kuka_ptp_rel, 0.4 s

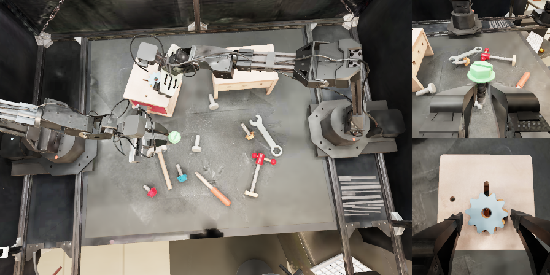R joints -15 29 -16 -2 40 2, 166 134 142, 16 59 -79, 97 -26 1, 59. L joints -8 -25 57 -15 -6 17, -40 92 196, -10 -90 -43, -99 11 -1, 9. Camera -216 2 931, 23 -1 -97, -6 -100 0

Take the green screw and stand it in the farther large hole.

R: PTP_REL {A1 -0.07, A2 -5.03, A3 -1.68, A4 2.08, A5 11.20, A6 0.97}
R: GRIP(59.6)
L: PTP_REL {A1 1.31, A2 0.85, A3 -0.86, A4 0.24, A5 -0.02, A6 -0.22}
L: GRIP(0.0)
